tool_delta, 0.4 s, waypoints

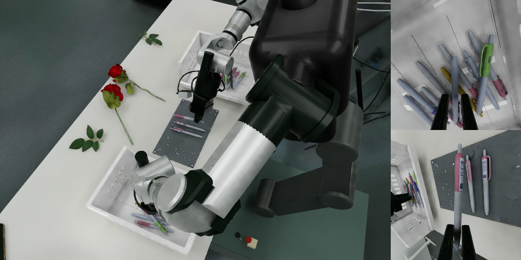R 15 897 642, -23 86 -45, 45 50 74, 10. L -123 965 327, 0 100 -1, -74 0 -68, 18. Camera 1007, 0 84 55, 100 0 0

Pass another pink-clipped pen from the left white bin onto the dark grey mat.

R506573548444521486490 L500500500500500500499
